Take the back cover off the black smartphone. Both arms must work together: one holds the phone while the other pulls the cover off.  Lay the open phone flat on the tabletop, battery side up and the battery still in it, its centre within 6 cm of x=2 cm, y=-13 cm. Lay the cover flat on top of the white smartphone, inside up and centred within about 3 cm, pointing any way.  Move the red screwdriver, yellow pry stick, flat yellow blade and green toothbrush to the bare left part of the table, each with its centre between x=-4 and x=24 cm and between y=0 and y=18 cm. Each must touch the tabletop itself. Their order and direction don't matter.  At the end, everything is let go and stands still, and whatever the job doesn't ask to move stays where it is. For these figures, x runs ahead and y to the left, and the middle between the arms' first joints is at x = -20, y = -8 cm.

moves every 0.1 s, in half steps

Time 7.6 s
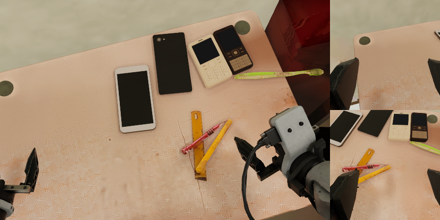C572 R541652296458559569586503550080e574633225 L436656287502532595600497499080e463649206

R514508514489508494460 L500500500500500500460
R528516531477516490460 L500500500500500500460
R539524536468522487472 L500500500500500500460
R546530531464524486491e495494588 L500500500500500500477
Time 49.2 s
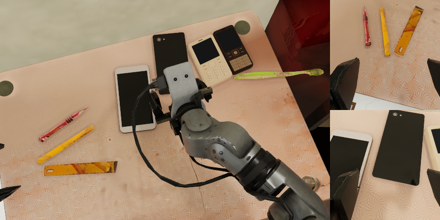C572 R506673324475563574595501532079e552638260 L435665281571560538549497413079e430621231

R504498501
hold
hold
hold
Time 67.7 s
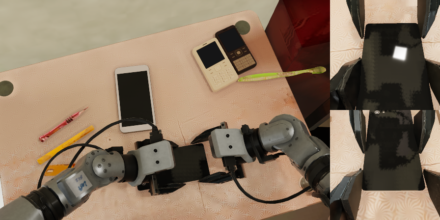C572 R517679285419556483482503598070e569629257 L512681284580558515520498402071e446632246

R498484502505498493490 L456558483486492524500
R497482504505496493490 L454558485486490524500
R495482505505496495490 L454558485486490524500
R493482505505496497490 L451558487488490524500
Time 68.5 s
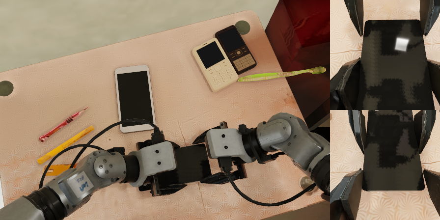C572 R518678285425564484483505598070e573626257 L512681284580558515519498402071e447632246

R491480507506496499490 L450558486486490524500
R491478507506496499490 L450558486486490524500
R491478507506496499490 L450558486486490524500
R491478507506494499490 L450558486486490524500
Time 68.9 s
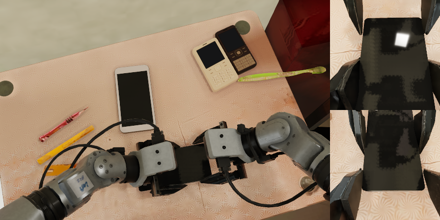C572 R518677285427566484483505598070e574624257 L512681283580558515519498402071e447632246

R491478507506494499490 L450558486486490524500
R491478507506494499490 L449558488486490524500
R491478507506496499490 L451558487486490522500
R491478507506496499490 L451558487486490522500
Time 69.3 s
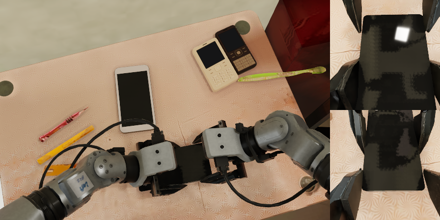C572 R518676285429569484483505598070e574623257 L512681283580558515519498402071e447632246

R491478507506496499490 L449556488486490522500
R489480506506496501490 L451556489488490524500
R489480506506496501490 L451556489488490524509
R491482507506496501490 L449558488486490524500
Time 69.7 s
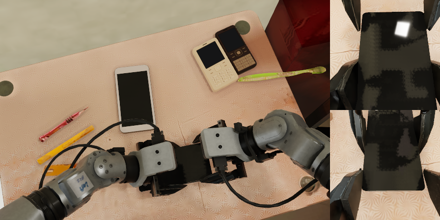C572 R518675285431570485482504598070e575622257 L512681283580558515519498402071e447632246

R493482509506496503490 L449558488486490524500
R497486508504496503490 L451558489486490522500
R503486509504498503490 L451558489486490522500
R506486511504498503490 L451558489486490524500
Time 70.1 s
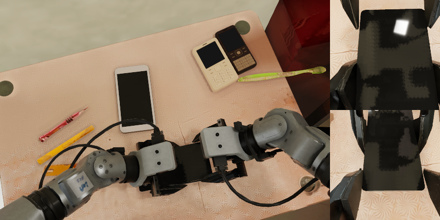C572 R518674285431571484482504598070e575621258 L512681283580558515519498402071e447632246

R507486509504498503490 L450558486486490524500
R511488510 L450558486486490524500
R515488510 L450556486486490524500
R516488513 L450558486486490524500
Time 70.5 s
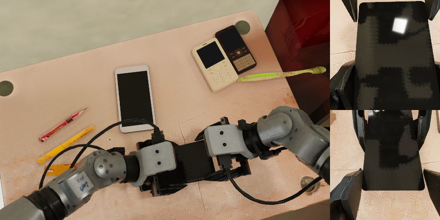C572 R519673285430570484481503598070e575621258 L512681284580558515519498402071e447632246

R513492510 L450558486486490524500
R507494509 L450558486486490524500
R507496509 L450558486486490524500
R505498507 L450558486486490524500
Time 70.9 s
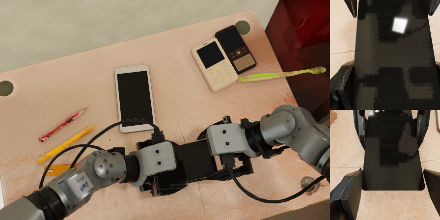C572 R520673285430570484480503598070e576620257 L512681284580558515519498402071e447632246

R503498507 L450558486486490524500
R503498507 L450558486486490524500
R503498507 L450558486486490524500
R503498507 L450558486486490524500
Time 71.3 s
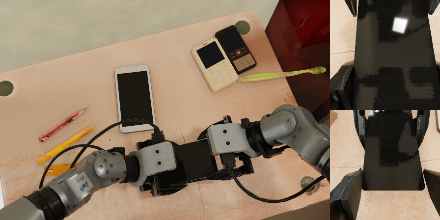C572 R520673285430570484480503598070e576620257 L512681284580558515519498402071e447632246

R503498505 L450558486486490524500
R501498504 L450558486486490524500
R501500504 L450558486486490524500
L450558486486490524500
L450558486486490524500
R505498505 L450558486486490524500
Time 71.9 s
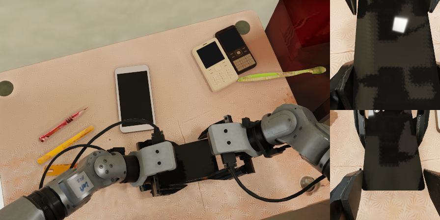C572 R520672286430570483480503598070e576620257 L512681284580558515519498402071e447632246

R513498506 L450558486486490524500
R527496508 L450558486486490524500
R541492510 L450558486486490524500
R561488513 L450558486486490524500
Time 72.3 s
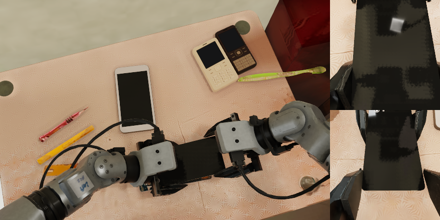C572 R523672286430570484479502598070e577619257 L512681284580558515520498402072e447632246

R577486516 L450558486486490524500
R561490513 L450558486486492524500
R563486514504500501490 L450558486486492524500
R562478516509498505490 L448558486486490524500
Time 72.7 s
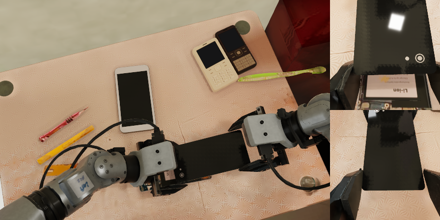C572 R536669290431571485479500598070e579617256 L512681284580558515520498402072e447632246

R547480511507498507490 L447558488486490524500
R521476505517494509490 L459540492491492517500
R502472500526488512490 L471524493494494511500
R490464500536484514490 L480512497495494505500
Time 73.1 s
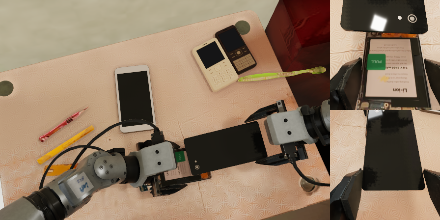C572 R541665292428569492477487596070e580615254 L512681284580558516520499402071e446632246

R479464503540482514490 L491500503498494500500
R478468499541482512490 L495496505500496498514
R476470498542482515490 L495494507501496496509
R476470498543482513490 L495492507500496498506
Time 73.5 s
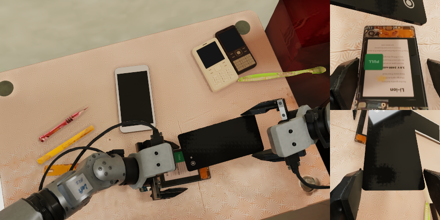C572 R538659293424564503471461587070e582614252 L512681283581557515520497402078e446632245

R476470498543482513490 L494488511
R480474497537484512490 L471470506
R482478497531486511490 L451450503
R484482496527488510490 L443434501501498496500
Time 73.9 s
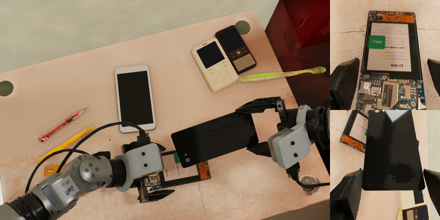C572 R535654294419558511467440573070e582614251 L504679281578561515523495403079e441629243

R484482496527488508490 L462414508496500483500
R484482496529488508490 L470406514490500474500
R484484496525488508490 L473418520489498476500
R483482495527488510490 L470416522486498474500
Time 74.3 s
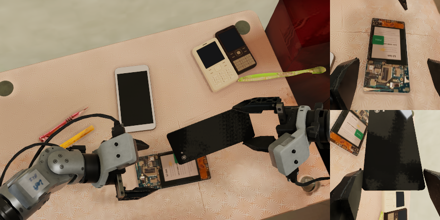C572 R533651294416552516466427559070e582615250 L498668280583555509522483404079e435623240

R483480495531488511490 L466412523484496471500
R488486496523490508490 L468428525489494478500
R486484496525488508490 L467426527488494476500
R484480498529488508490e488532496 L464418527486496474500
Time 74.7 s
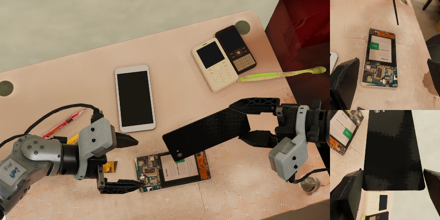C572 R531647295412545519467416543070e581618249 L492659281589545503520467408079e433620240

R486484498525490508490e488530496 L466428527489494478500
R490482500527490506490 L466426525489494478500
R488482498529488507490 L462418525486494476500
R486486496523490508490 L464428527489494478500
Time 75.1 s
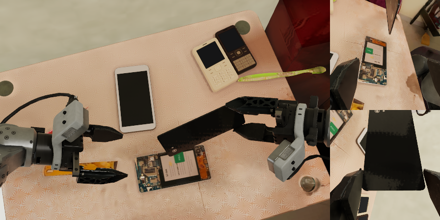C572 R529644296409537521469409526070e579623249 L486649283594534500517453414079e432616240

R484486496525490508490 L462424527489494476500
R483484495529488508490 L458418524486494476500
R483486495525488508490 L464426525491494480500
R484488496527488506490 L479452521498494488500
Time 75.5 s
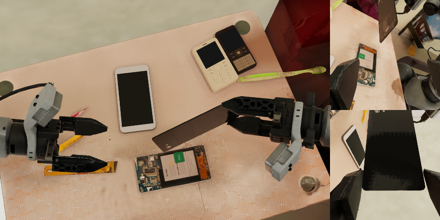C572 R527641296407529521472404510070e576626250 L481641284597525498513441420079e432613241

R479488493531488509490e479522507 L489470517507496493500
R471488492539486510490e473526506 L496474516511496496500
R473492490542484506490 L498476516511496496500
R467494489541482508490 L498476516510496498500
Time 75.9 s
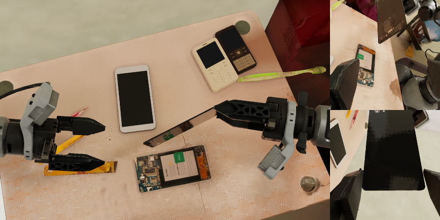C572 R522637296403516519481403484070e571631252 L480640285597523498513440421079e432613241

R469498489542484506490 L498478516510496498500
R465502489542484506490 L498482514509498497500
R463502488543484507490e512496488 L499488508506498499500
R458508483542482506490e514494488 L497494506
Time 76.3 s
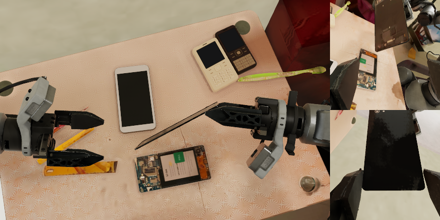C572 R518636296402507516487409461070e570633251 L480638286598522500513443419079e432613241

R454506481541482510490
R451504478541482512490
R455506479543482511490
R457506479539482510490e505492505
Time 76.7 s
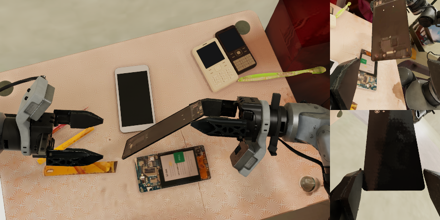C572 R512636294400498507497423436070e570632251 L480637286598522501513443419079e431612241

R462506482533484509490
R466504485527488510490
R476502486515492508490
R479504489513492506490
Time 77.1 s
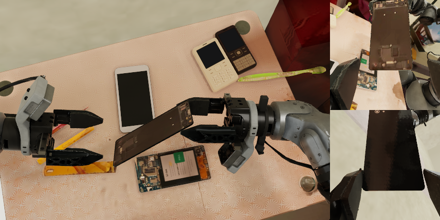C572 R508636293400493500504434425070e571631252 L479637286598522501513443419079e431612241

R479504489513492506490e500492510
R476504488517492505490
R476502486517492507490
R477498488511492508490
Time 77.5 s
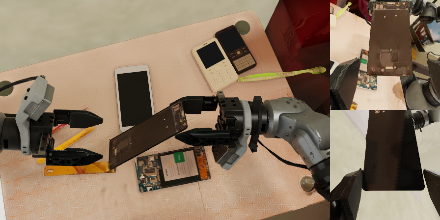C572 R505636292400492496508443418070e571630254 L479637286598522501513443419079e431612241

R485502490505494505490
R489504490
R491504493
R491504493
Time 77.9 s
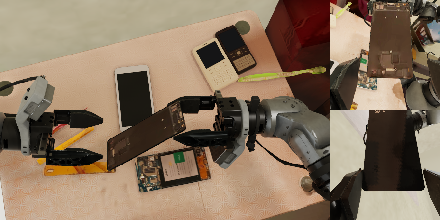C572 R505637292401491494510445417070e570630255 L479637286598522501513443419079e431612241

R491502493
R493500495
R494500497
hold
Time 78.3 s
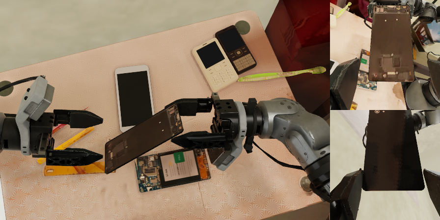C572 R504637291401490494511444418070e570630255 L479637286598522501513443419079e431613241

hold
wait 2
L515510494501498492500
L526518490502494488500
L532520487502492484500
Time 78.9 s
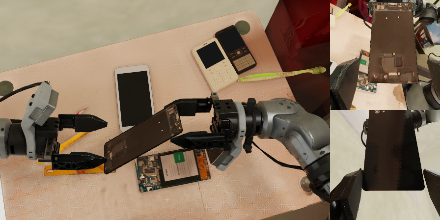C572 R504637291401490493511444418070e570630255 L482640285598519503513443419079e431615240

L530512490502494486500
L525506494503496490500
L521506495
L519506495
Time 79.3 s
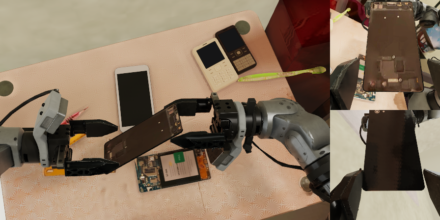C572 R504637291401490493511444418070e570630255 L485642284599515505513444418079e432617238

L515504496
L513506494
L515508494
L517510493
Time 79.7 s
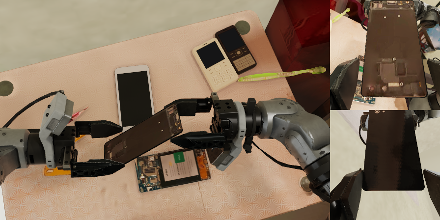C572 R504637291401490493511444418070e570630255 L487642284599514506513444418079e432618239

L513508494
L507506493
L505504495496502499460
L505504493496502499460
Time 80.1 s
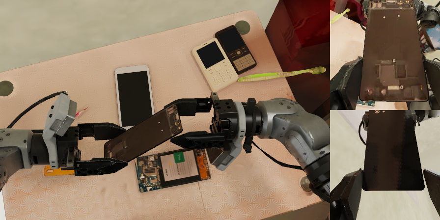C572 R504637291401490494511444418070e570630255 L488643284599514506513444418070e432618239

L505504495496500499460
L503504494496500499460
L503504494498500500460
L503504494
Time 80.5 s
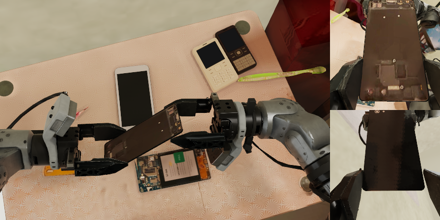C572 R504637291401490493511444418070e570630255 L488643284599514506513444418070e432618238

L503504496
L503504496
L502502498
L502502498
L502502498
L502502498
L502502498
R500498500500500500514
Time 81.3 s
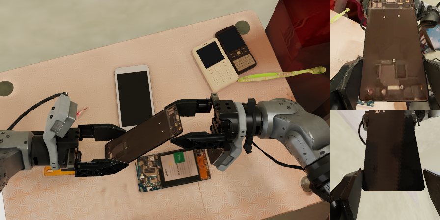C572 R504637291401490493511444418070e570630255 L488643284599514506513444418070e432618238

R500498500502500500511
R500498500502500500509 L502502498
L495498503
R500504498 L495498503
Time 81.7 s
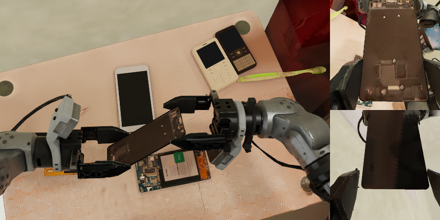C572 R504637291401489494511445417079e570630255 L489643283599514505512443419070e432619238

R500502498 L495498503
L495496503
R531502507494506497500 L495498503
R560500515492510499500
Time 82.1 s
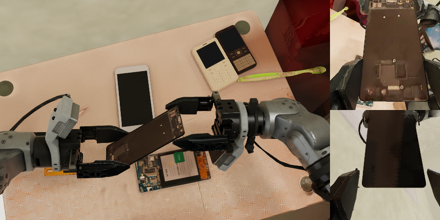C572 R506637291401491494510443418079e571629254 L489643283599514505512443419070e432619238

R579498524490514498500
R572500529484524500500e537462485 L485506518502492510490
R566506532476532498500e540462480 L470514536505484521490
R554512530470538499500 L472530548509474532490
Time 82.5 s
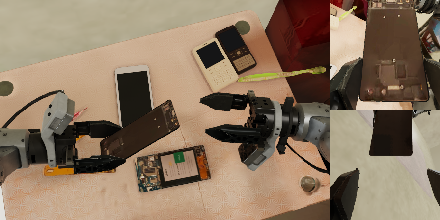C572 R518638295401493509497435424079e577624251 L486645287597521512521446418070e432618238

R542514529469540501500 L484542550511470534490
R539512526472540498500 L494548550511470536490
R536506528474540496500 L501548549511472536490
R535508526472538498500 L501550547509472536490
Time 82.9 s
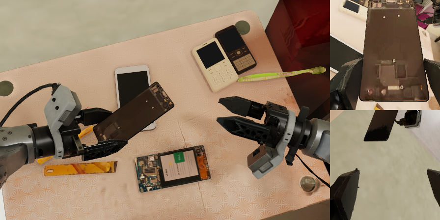C572 R525642299406499533480422440079e581622245 L484653296587539531547459422070e432618239

R535508526472538498500 L503550545511472536490
R537508526472538498500 L501550545511472536490
R537512526472540496500 L501548547510472538490
R537510526472540496500 L501550547510472538490
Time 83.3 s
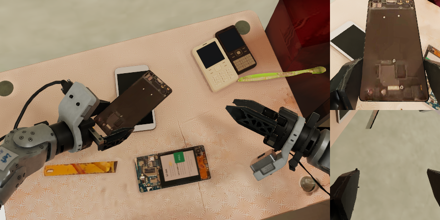C572 R530644302415509552467414461079e583620239 L484662304569554548567476430070e434620241

R537510526472540496500 L501552547510474538490
R537510524472538496500 L500558542511476534490
R535510524474536496500 L494560538508478529490
R528506516482526497500 L490548527507484523490
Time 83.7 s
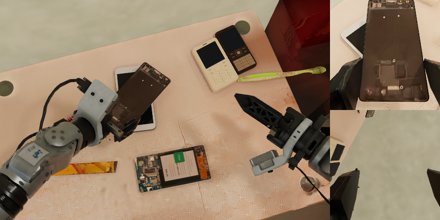C572 R535646305428520566459410483079e584619236 L484671311552562559579492439070e439624245

R526506516484524498500e507486493 L494544513504492515490
R526508514486522498500e505488495 L495540505503496509490
R524510512484522498500 L500538502
R521514507486518498500 L502530502
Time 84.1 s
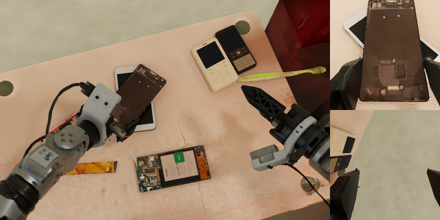C572 R538647308436526572457410494079e585617235 L483677313547563562582496442070e442627246

R516508504490512498500 L504520501
R519506507492514497500 L504512499
R521508507490516497500 L505508497
R523508510488518496500 L507506497
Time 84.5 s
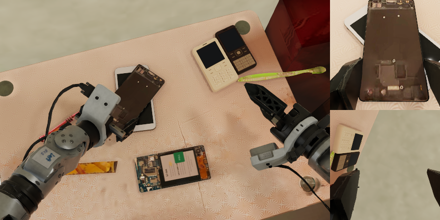C572 R540649308442532575456410504079e585617234 L482679313546563563582497443070e443628246

R523508510488518498500 L509504495
R523508510488518498500 L509504495
R517506507492512499500 L509504495
R512504504496506497500 L507504497
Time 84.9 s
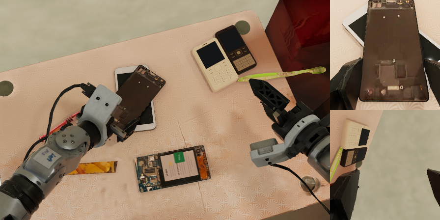C572 R542650310448536577456411512079e585618234 L483679313546563563582497442070e443628246

R508502501 L505502497
R508500501 L503502496
R508500501
R508500501
